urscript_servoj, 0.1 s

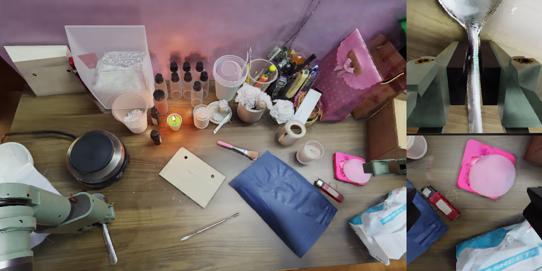R joints 116 -72 -65 -119 27 135 6, 399 -450 143, 26 0 -97, 2 -100 0, 75. L joints 57 89 -44 -106 -33 115 -95, 322 217 17, 0 1 -100, 34 -94 -1, 9. Camera 268 0 626, 42 -7 -91, -5 -100 5
servoj([2.0227, -1.2501, -1.1415, -2.0811, 0.4686, 2.3533, 0.1095]) # right
rq_move(0) # right
servoj([1.0024, 1.5494, -0.7662, -1.8546, -0.5728, 2.0135, -1.6541]) # left
rq_move(225) # left

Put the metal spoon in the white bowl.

servoj([2.0255, -1.2475, -1.1403, -2.0777, 0.4691, 2.3518, 0.1075]) # right
servoj([0.9984, 1.5516, -0.7728, -1.8645, -0.5776, 2.0274, -1.6567]) # left
rq_move(247) # left
